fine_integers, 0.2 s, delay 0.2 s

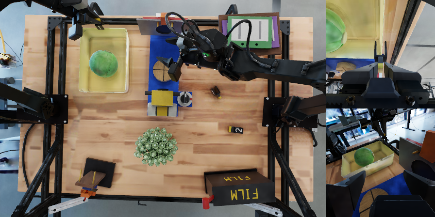R 200 4 158, 31 86 -40, 90 -41 -18, 66. L 312 243 130, -1 -61 -80, 100 1 -2, 8. Camera -14 -5 737, 3 2 -100, 2 -100 -2
19999,371,15750,-18850,-10658,-10691,6585,31179,24266,13045,18335,18709,-6409,791

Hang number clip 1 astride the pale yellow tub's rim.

19988,374,15770,-18834,-10661,-10696,6640,31192,24035,11632,18287,18540,-6434,0
